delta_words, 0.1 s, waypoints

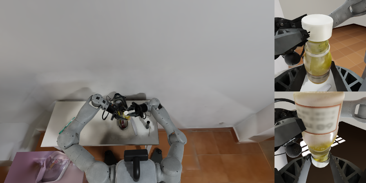R -57 921 455, -82 -34 -46, 51 -7 -86, 30. L -51 985 456, 88 34 -33, -38 6 -92, 42. Camera 1212, 2 82 57, 100 -2 0

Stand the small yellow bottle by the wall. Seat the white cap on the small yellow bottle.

R right 1 down 12 away 1 cw 2 close 30 L up 2 away 1 ccw 1 close 42
